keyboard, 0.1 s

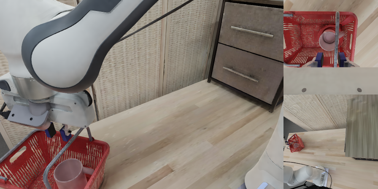R -205 319 339, -1 100 2, 96 1 -28, 32. Camera 566, -1 53 85, 100 2 0

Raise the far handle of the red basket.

> a19 f2 w6 x1
